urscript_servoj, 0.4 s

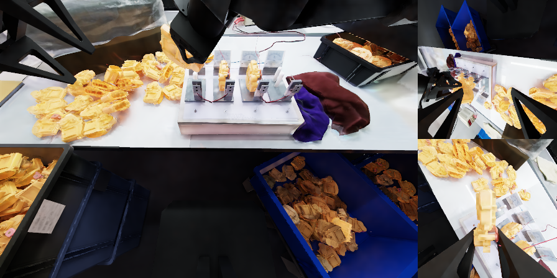R joints -99 17 91 -116 -79 -39 66, 524 64 783, 50 37 -79, 82 -49 29, 34. L joints 120 -72 -100 120 -33 -45 68, 431 242 812, 0 -58 -82, 1 82 -58, 87. Torso joints 140. Base. Camera 219 27 935, 50 0 -86, 0 -100 0
servoj([-1.7341, 0.2920, 1.5902, -2.0315, -1.3746, -0.6797, 1.1535]) # right
rq_move(169) # right
servoj([2.0863, -1.2523, -1.7391, 2.0882, -0.5833, -0.7925, 1.1890]) # left
rq_move(34) # left
set_torso([0.140])
set_base([0.000, 0.000, 0.0000])

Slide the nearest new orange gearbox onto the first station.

servoj([-1.7372, 0.1355, 1.5411, -1.8316, -1.5009, -1.0586, 1.3505]) # right
rq_move(216) # right
servoj([2.0903, -1.2649, -1.7391, 2.0983, -0.5837, -0.8003, 1.1826]) # left
rq_move(31) # left
set_base([0.000, 0.000, 0.0005])
